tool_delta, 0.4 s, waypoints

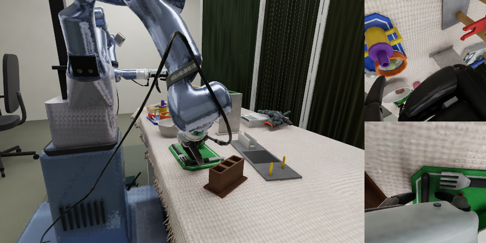R 45 272 516, 29 96 1, -36 10 93, 31, tips -11 71 132, -10 124 138, -16 85 83, -34 84 78, -53 89 76. L -77 117 1122, 54 74 -41, 84 -45 30, 104, tips 19 35 127, 20 156 135, 23 85 77, 39 86 69, 57 92 62. Camera 286, 0 28 96, 100 0 0

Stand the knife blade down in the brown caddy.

R498501505500499501469t500508497i501491497
